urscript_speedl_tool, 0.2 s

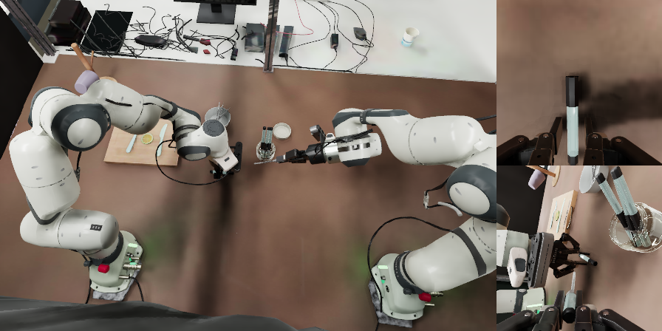R 134 1001 500, -89 45 6, 45 87 20, 15. L -113 1153 515, 0 100 0, -6 0 -100, 28. Camera 1168, 1 90 43, 100 -1 0

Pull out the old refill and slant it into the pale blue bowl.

speedl(in_tool([0.000, 0.000, 0.000, 0.00, 0.00, 0.00]), a=5) # right
rq_move(254) # right
speedl(in_tool([0.052, -0.002, -0.096, 0.00, 0.30, 0.00]), a=5) # left
rq_move(172) # left
